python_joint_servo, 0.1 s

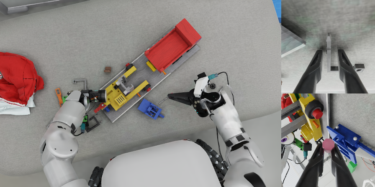R joints -14 -28 17 15 110 -17 51, 258 -119 50, 34 80 -49, -53 -27 -80, 9. L joints -74 23 -119 44 63 -14 -23, 337 165 8, 32 -5 -95, 15 99 0, 17. Camera 204 9 1023, 9 -3 -100, -22 -97 1
right.servo_j([-0.250, -0.482, 0.290, 0.267, 1.913, -0.302, 0.895])
right.gripper.move(0.009)
left.servo_j([-1.290, 0.396, -2.077, 0.772, 1.092, -0.244, -0.400])
left.gripper.move(0.017)

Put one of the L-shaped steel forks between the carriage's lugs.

right.gripper.move(0.000)
left.servo_j([-1.280, 0.383, -2.077, 0.797, 1.093, -0.230, -0.405])
left.gripper.move(0.016)
